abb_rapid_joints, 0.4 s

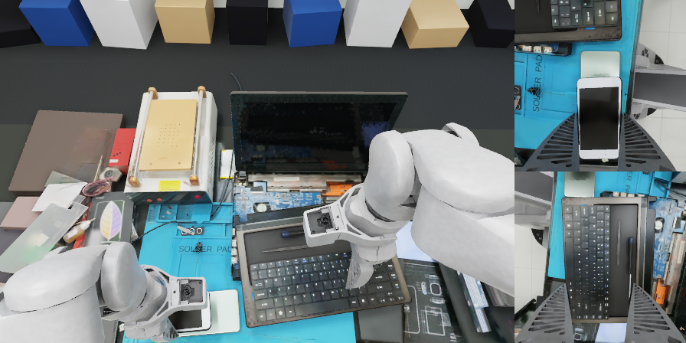R joints 37 -37 -141 -85 39 -19 63, 559 -266 137, 0 -1 -100, 99 15 0, 107. L joints -10 28 103 -103 -53 75 -38, 461 59 59, 0 -2 -100, -99 -10 0, 72. Camera 393 -108 752, 48 1 -88, 1 -100 0
T_ROB_R: MoveAbsJ [37.2,-37.2,-140.9,-85.2,38.9,-19.3,63.4], vmax, fine, tool0;
T_ROB_R: g_MoveTo 106.9;
T_ROB_L: MoveAbsJ [-9.6,28.1,102.6,-103.1,-52.5,74.5,-37.7], vmax, fine, tool0;
T_ROB_L: g_MoveTo 71.9;

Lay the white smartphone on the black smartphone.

T_ROB_R: MoveAbsJ [37.3,-36.9,-141.5,-85.1,39.5,-19.0,63.1], vmax, fine, tool0;
T_ROB_R: g_MoveTo 108.9;
T_ROB_L: MoveAbsJ [-11.2,27.1,104.9,-102.3,-55.7,74.1,-35.4], vmax, fine, tool0;
T_ROB_L: g_MoveTo 59.7;
